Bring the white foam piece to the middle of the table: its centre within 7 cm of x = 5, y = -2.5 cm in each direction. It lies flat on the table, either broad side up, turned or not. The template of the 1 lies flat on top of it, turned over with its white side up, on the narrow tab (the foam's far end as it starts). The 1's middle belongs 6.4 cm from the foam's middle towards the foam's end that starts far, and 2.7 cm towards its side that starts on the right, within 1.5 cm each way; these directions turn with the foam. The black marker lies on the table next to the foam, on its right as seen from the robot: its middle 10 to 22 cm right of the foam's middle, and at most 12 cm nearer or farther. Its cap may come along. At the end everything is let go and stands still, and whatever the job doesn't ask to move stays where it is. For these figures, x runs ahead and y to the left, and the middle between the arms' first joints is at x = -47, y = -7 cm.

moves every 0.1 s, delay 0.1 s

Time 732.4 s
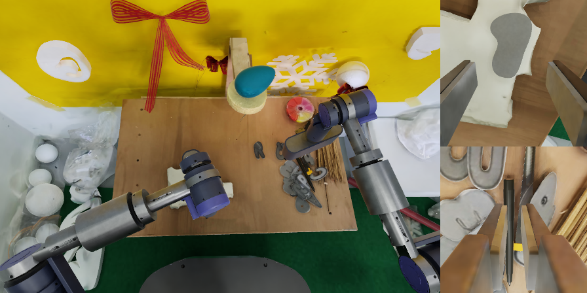C568 R574710324513599505592486536009e601637241 L493701289500600501533500406047e420633243

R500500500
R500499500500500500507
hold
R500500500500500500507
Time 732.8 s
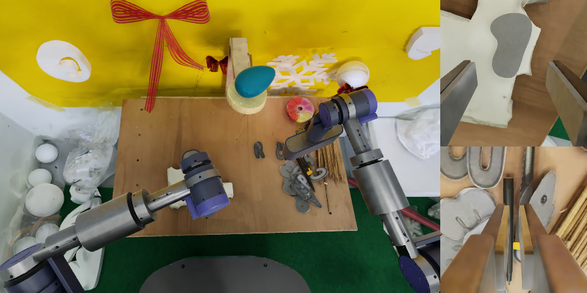C568 R574710324513599505592486536006e601637241 L493701289500600501533500406047e420633243

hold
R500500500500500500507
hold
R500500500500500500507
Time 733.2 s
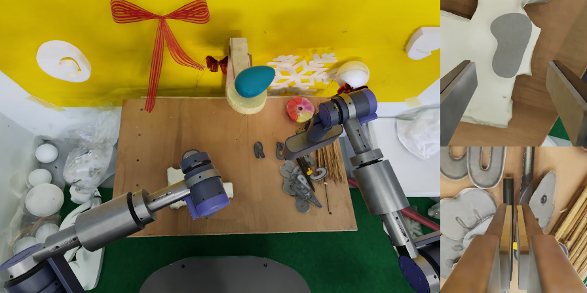C568 R574710324513599505592486536003e601637241 L493701289500600501533500406047e420633243

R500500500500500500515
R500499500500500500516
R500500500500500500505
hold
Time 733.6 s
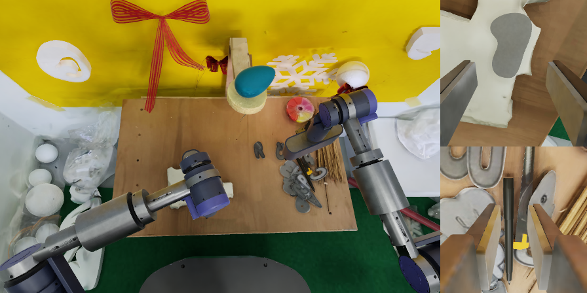C568 R574710324513599505592486536018e601637241 L493701289500600501533500406047e420633243

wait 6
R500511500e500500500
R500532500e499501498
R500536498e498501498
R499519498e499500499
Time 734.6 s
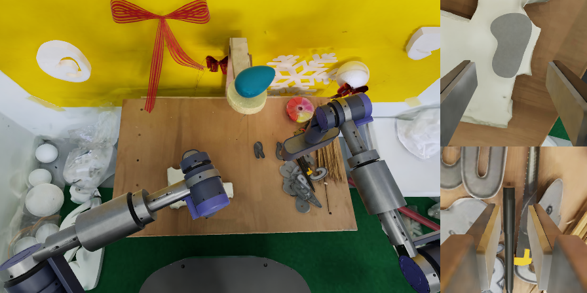C568 R574719324513599505592486536018e601637241 L493701289500600501533500406047e420633243

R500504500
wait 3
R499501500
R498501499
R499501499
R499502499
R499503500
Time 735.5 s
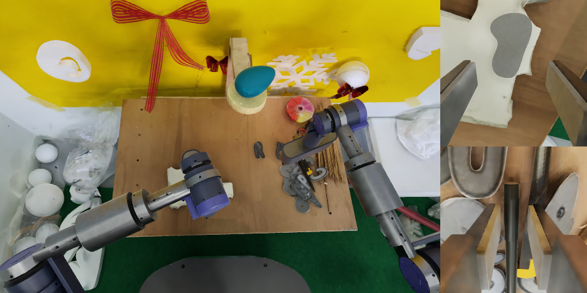C568 R574721324513599505592486536018e601637241 L493701289500600501533500406047e420633243

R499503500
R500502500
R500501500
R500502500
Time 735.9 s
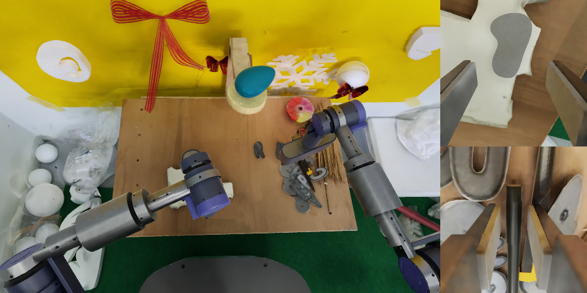C568 R574722324513599505592486536018e601637241 L493701289500600501533500406047e420633243

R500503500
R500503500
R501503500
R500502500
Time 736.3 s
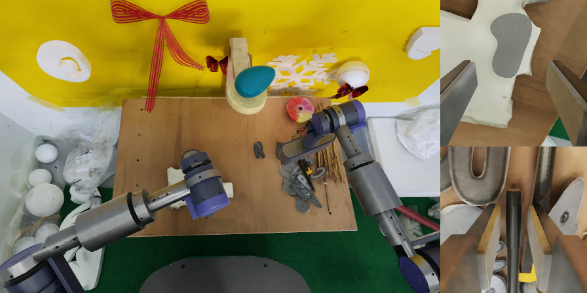C568 R574722324513599505592486536018e600637241 L493701289500600501533500406047e420633243

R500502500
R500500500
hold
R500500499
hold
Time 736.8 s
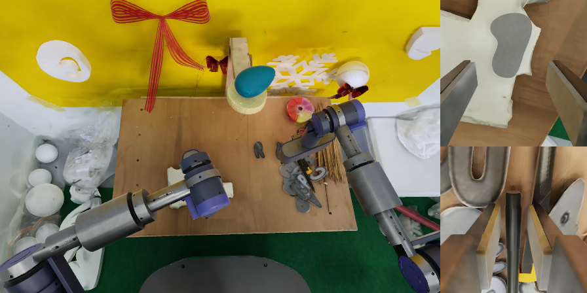C568 R574722324513599506592486536018e600637241 L493701289500600501533500406047e420633243

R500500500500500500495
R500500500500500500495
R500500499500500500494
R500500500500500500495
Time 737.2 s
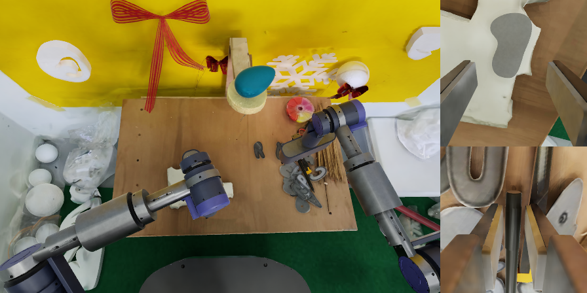C568 R574722325513599506592486536013e601637241 L493701289500600501533500406047e420633243

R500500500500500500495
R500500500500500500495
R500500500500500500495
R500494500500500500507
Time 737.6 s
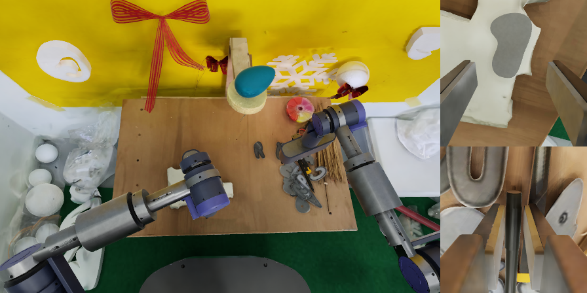C568 R574722325513599506592486536012e601637241 L493701289500600501533500406047e420633243

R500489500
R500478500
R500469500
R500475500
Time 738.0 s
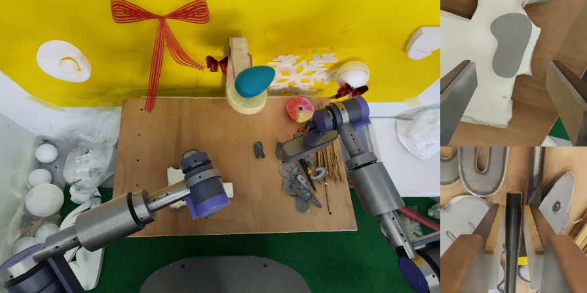C568 R573714323513599505592486536013e601637241 L493701289500600501533500406047e420633243

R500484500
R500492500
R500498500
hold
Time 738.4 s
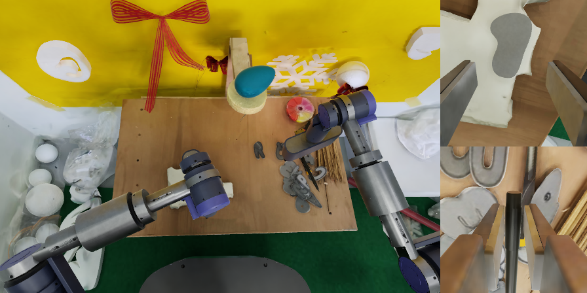C568 R573710323513599505592486536013e600637241 L493701289500600501533500406047e420633243

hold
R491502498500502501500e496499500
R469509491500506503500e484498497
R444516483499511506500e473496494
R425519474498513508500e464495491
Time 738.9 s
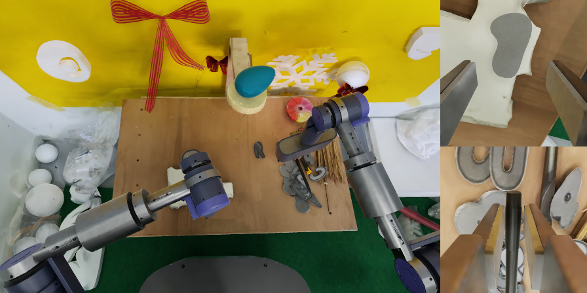C568 R562714319509600503596491527013e595637239 L493701289500600501533500406047e420633243

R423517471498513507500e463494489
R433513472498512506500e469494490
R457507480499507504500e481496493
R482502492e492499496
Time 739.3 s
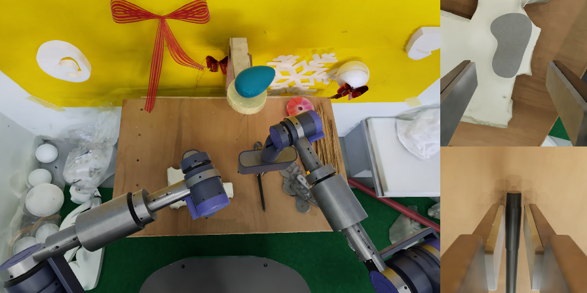C568 R534719308500600500599500511013e584635236 L493701289500600501533500406047e420633243

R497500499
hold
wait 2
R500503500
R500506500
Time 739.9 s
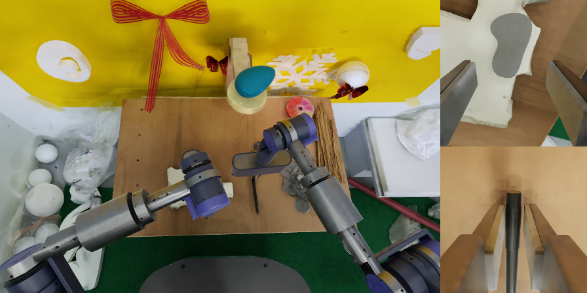C568 R534720308500600500599500511013e582634235 L493701289500600501533500406047e420633243

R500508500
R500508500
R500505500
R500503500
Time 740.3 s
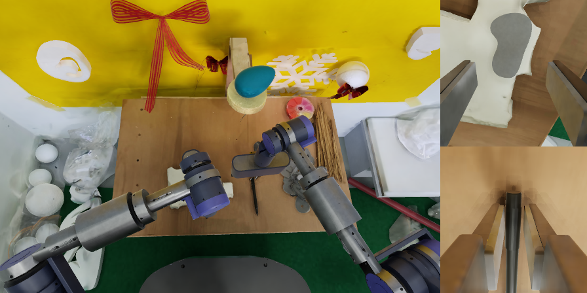C568 R533722308500600500599500511013e582634235 L493701289500600501533500406047e420633243

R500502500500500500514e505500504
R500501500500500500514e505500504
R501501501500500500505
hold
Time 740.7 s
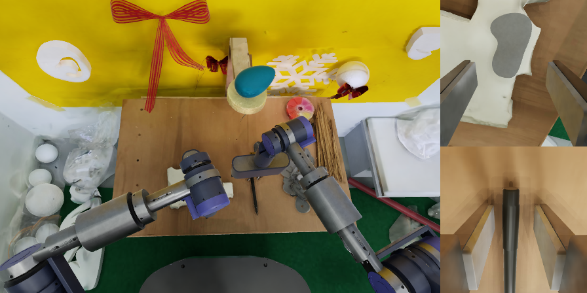C568 R534723308500600500599500511026e583634236 L493701289500600501533500406047e420633243

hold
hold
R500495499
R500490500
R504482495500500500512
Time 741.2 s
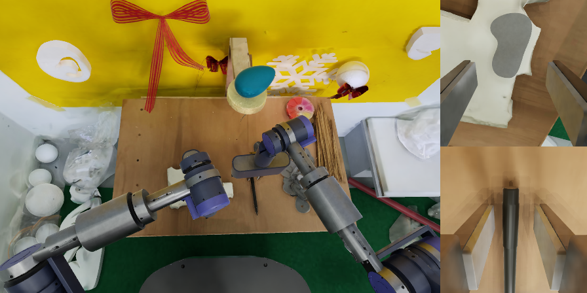C568 R534721308500600500599500511026e584635235 L493701289500600501533500406047e420633243

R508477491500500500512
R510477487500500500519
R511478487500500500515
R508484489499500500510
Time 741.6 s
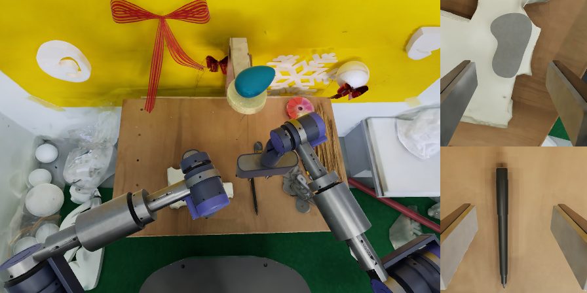C568 R537711304500600500599500510054e586638232 L493701289500600501533500406047e420633243

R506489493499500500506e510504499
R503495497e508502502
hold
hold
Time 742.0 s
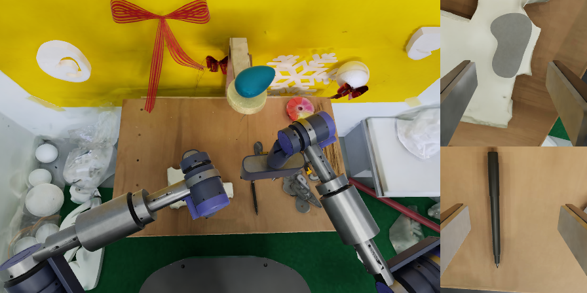C568 R539708302500600500599500511059e589639231 L493701289500600501533500406047e420633243

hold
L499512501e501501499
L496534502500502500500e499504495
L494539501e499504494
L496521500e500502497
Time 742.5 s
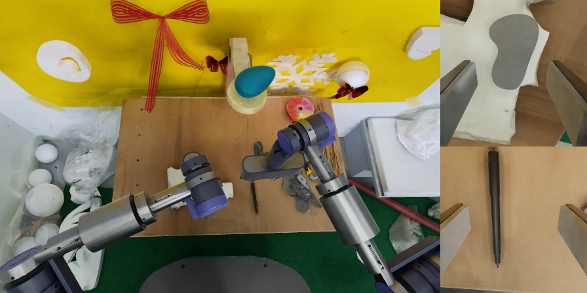C568 R539708302500600500599500511059e589639231 L492712290500600501532500405047e419634242

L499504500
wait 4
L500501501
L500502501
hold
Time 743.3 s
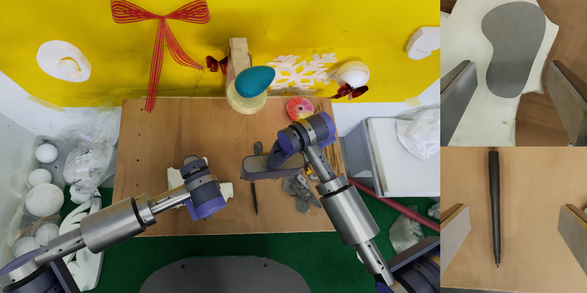C568 R539708302500600500599500511059e589639231 L492713289500600500532500405047e419634241

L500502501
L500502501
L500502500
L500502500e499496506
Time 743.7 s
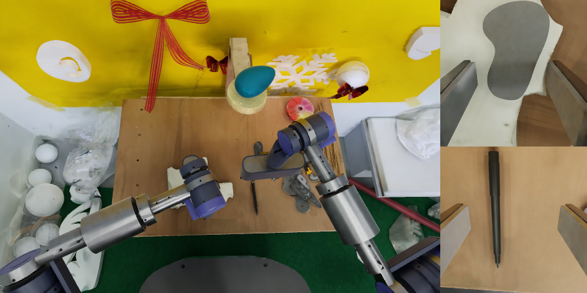C568 R539708302500600500599500511059e589639231 L492714290500600500532500405047e419634241

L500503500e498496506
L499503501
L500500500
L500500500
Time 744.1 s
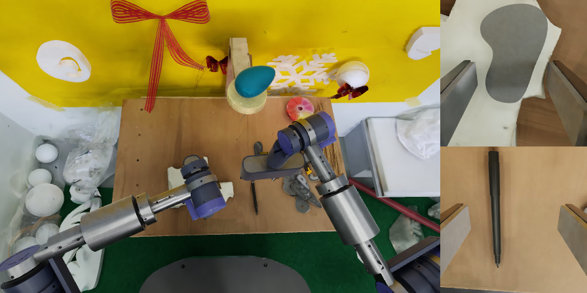C568 R539708302500600500599500511059e589639231 L492714290501600501531501405047e418633242

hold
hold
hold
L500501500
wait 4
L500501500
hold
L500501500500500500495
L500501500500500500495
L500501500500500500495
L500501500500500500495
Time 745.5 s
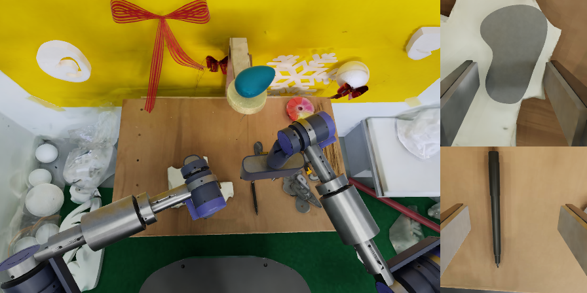C568 R539708302500600500599500511059e589639231 L492714290501600501531501405043e418633243

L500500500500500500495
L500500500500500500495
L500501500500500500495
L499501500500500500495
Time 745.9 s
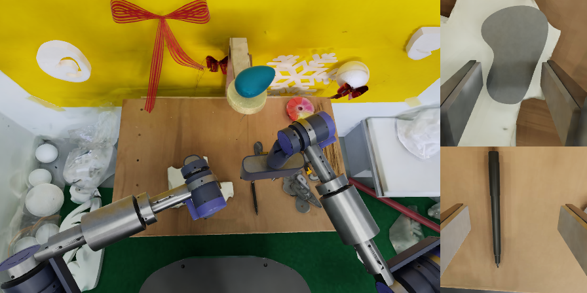C568 R539708302500600500599500511059e589639231 L493714290501600501531501405038e418633243

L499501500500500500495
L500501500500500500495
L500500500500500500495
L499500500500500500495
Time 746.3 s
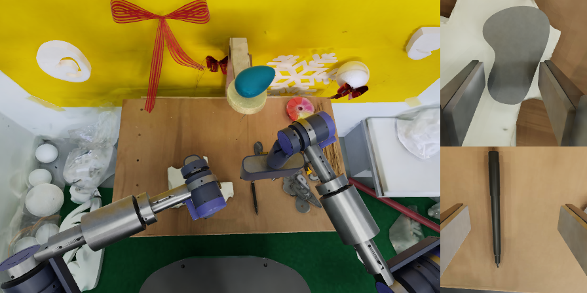C568 R539708302500600500599500511059e589639231 L493714290501600501531501405036e418633243

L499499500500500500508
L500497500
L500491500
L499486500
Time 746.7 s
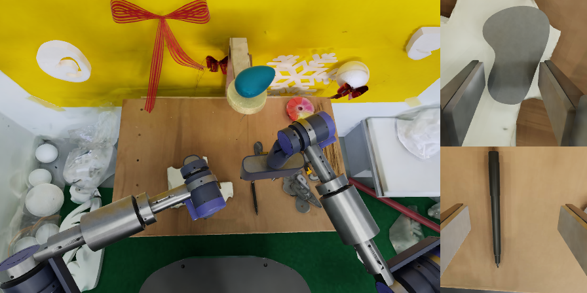C568 R539708302500600500599500511059e589639231 L492713290500600501531501405036e418633243

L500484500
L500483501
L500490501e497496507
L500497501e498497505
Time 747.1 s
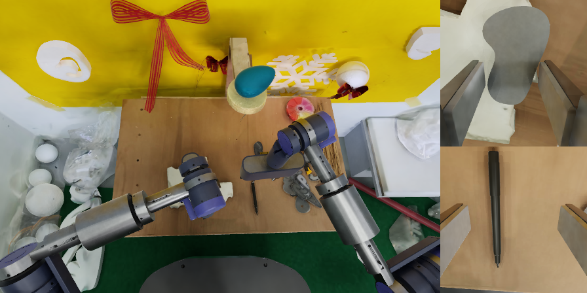C568 R539708302500600500599500511059e589639231 L492708289500600501532500405036e417633244

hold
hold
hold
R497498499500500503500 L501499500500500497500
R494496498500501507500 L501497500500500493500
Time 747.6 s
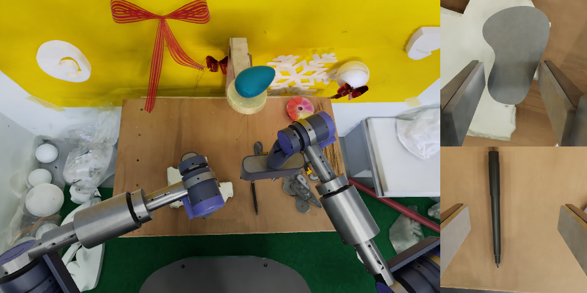C568 R538708302498600499599502510059e589640230 L492707290502600501532501405036e414633244

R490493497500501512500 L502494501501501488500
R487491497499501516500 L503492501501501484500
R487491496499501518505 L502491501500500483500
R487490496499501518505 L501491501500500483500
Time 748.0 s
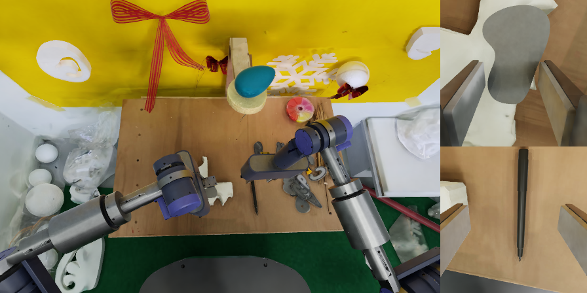C568 R533704301476597499597524509063e592642226 L494703291523597502530495405036e404636240

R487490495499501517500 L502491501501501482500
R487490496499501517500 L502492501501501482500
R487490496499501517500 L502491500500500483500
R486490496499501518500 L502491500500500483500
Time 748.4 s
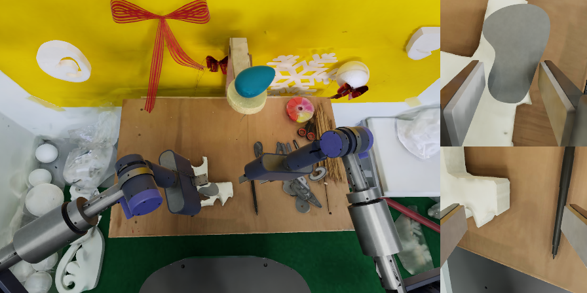C568 R527699299452588497588548508064e595645221 L495699291548588503526489404036e392640233

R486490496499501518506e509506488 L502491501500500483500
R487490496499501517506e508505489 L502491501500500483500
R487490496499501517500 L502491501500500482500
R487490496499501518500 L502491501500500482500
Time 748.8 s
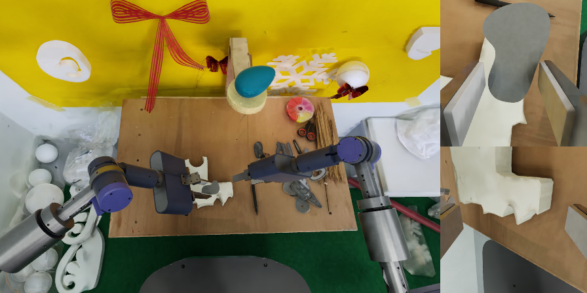C568 R522694298431572498572569506070e597647216 L497694291570572503521484403036e384643225

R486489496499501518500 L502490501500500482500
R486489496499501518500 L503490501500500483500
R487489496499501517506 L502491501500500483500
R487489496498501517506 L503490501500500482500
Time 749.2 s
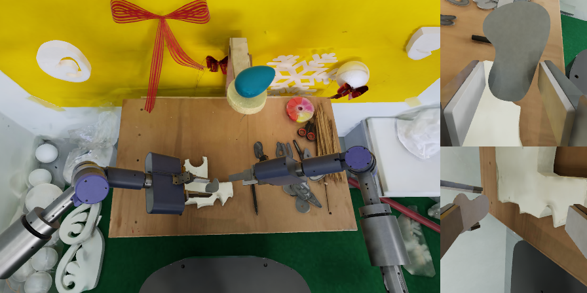C568 R516689297415552498552585505074e597648212 L498690292586552503514481403036e381645219

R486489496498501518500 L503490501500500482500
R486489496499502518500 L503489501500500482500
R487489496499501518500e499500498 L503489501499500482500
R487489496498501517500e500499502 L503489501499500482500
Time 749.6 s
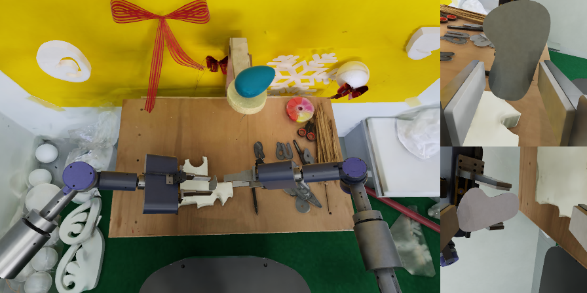C568 R510685294404527498527596502075e595647211 L499686292596527502508479403036e385647215

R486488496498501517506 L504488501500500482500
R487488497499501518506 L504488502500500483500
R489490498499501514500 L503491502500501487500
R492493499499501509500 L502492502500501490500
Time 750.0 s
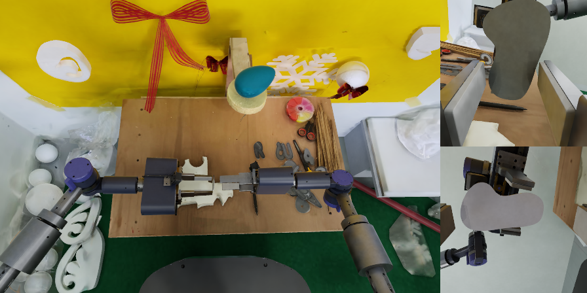C568 R505681293400504499504600499081e593646213 L500682292600504501502478402035e392648215

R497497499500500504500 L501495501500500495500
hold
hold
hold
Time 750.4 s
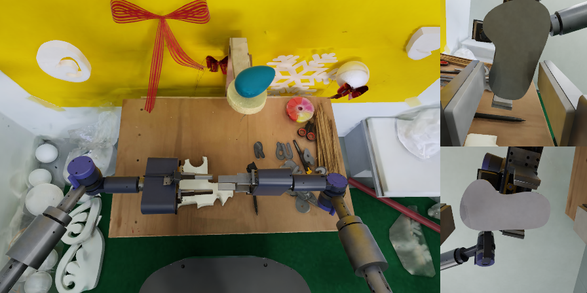C568 R504680293400501499501600500081e592646213 L500681292600500501501478402035e394648216

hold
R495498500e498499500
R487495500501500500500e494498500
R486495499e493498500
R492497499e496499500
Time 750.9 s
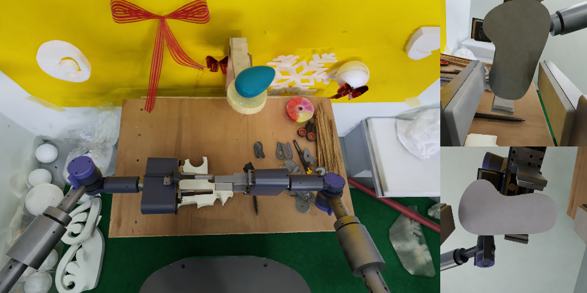C568 R501679292400501499501600500081e591646213 L500681292600500501501478402035e394648216

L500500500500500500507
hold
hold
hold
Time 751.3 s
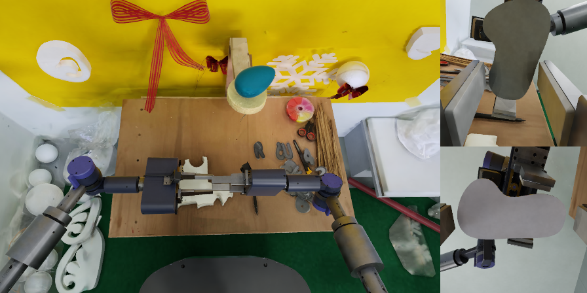C568 R500679292400501499501600501081e590645213 L500681292600500501501478402035e394648216

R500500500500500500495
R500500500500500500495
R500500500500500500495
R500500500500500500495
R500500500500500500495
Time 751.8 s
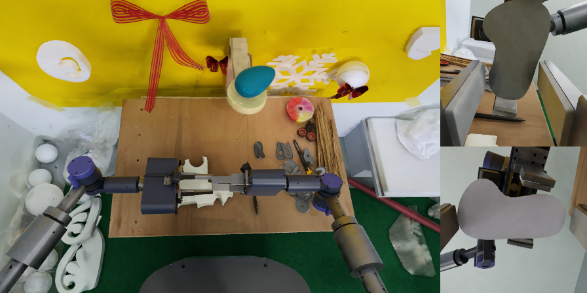C568 R500679292400501499501600501074e590645213 L500681292600500501501478402035e394648216

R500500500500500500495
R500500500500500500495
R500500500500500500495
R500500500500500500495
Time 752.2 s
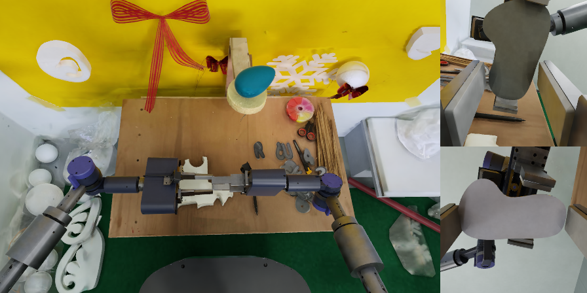C568 R500679292400501499501600501069e590645213 L500681292600500501501478402035e394648216

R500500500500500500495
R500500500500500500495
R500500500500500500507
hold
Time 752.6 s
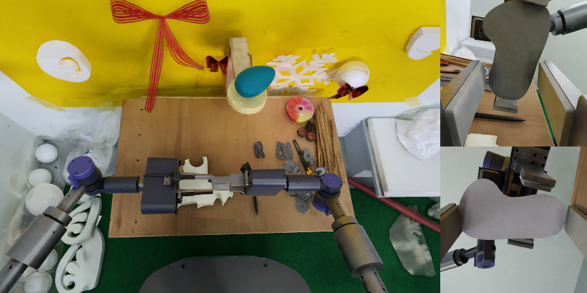C568 R500679292400501499501600501068e590645213 L500681292600500501501478402035e394648216

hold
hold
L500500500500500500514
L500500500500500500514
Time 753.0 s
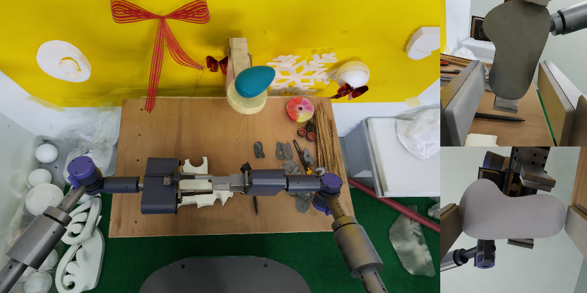C568 R500679292400501499501600501068e590645213 L500681292600500501501478402044e394648216

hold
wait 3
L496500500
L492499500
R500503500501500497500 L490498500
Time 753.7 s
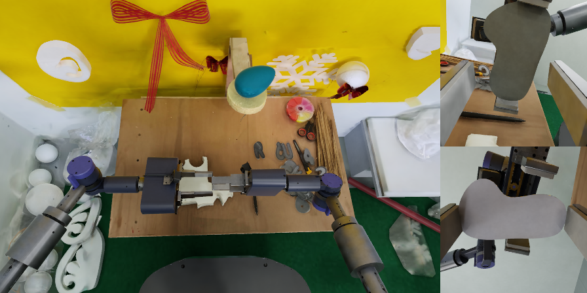C568 R500679292400501499501600501068e590645213 L499681293600500501501479402049e393648216

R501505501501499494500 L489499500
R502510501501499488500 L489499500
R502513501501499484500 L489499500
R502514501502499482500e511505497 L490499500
